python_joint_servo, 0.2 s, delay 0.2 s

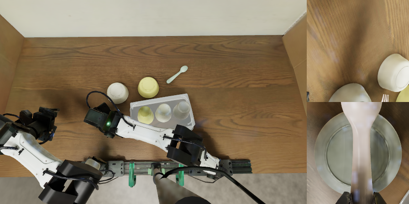R joints 70 124 104 -52 9 27, 202 198 106, 24 22 -95, 64 -77 -1, 16. L joints 59 73 61 -64 32 -14, 202 417 197, 55 -8 -83, 77 -31 55, 78. Camera 33 15 910, 32 0 -95, -1 -100 0
right.servo_j([1.217, 2.160, 1.812, -0.912, 0.162, 0.480])
right.gripper.move(0.016)
left.servo_j([1.025, 1.266, 1.071, -1.121, 0.562, -0.239])
left.gripper.move(0.078)

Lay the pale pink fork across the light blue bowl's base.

right.servo_j([1.219, 2.186, 1.822, -0.907, 0.173, 0.468])
right.gripper.move(0.000)
left.servo_j([1.097, 1.269, 1.136, -1.173, 0.504, -0.194])
left.gripper.move(0.080)
